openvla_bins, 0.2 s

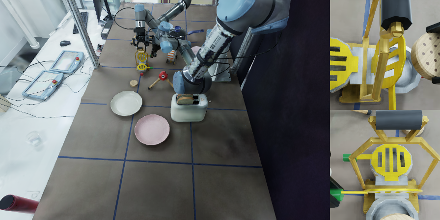R -193 -495 1430, 0 91 41, -100 1 -1, 62. L -107 -446 1409, -35 33 88, -1 -94 35, 16. Camera 1008, 1 -57 -82

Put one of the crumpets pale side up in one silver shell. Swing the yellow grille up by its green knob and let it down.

128 130 128 128 128 128 62 128 128 128 128 128 128 0
